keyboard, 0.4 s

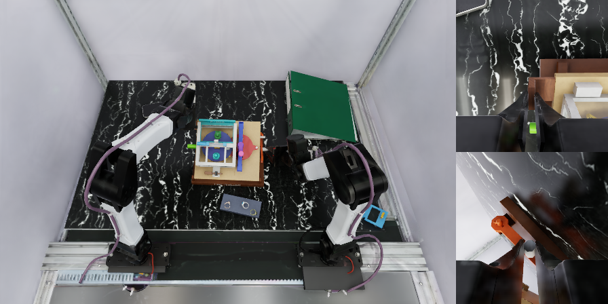R 152 936 567, -25 64 72, 1 75 -66, 13. L -151 834 620, 3 73 68, 100 0 -4, 8. Camera 968, -1 86 51, 100 1 0

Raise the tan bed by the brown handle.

R> x13 L> a2 r23 s22 i9 x8
